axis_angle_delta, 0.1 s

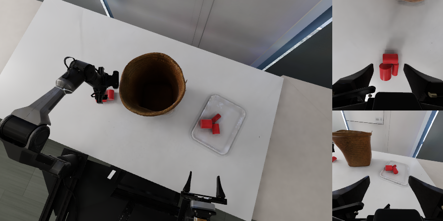R 180 -259 161, 94 20 -28, 24 -97 9, 100. L 372 283 76, 0 -3 -100, -92 -40 1, 79. Camera 243 -74 843, 18 7 -98, 37 -93 0

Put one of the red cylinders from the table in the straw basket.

left position: -0.3 -0.1 -1.6; rotation: -0.96 0.22 0.16 0.1; gripper: 7.9
